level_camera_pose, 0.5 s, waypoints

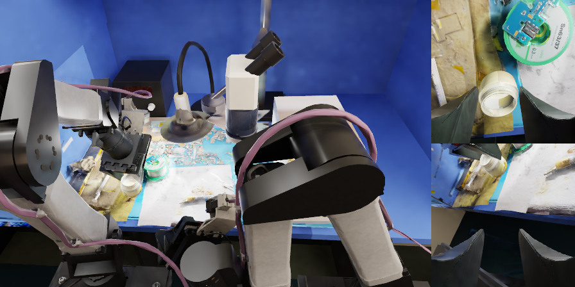R -111 513 348, -48 11 87, 71 63 31, 40. L -225 517 515, 9 90 43, 98 1 -22, 47. Camera 557, -3 63 77, 100 4 0
R472628337452511587571563531040 L444629379509590543598501478047

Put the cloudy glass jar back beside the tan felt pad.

R472628337453511587571563531040 L439622382510591539597500478040
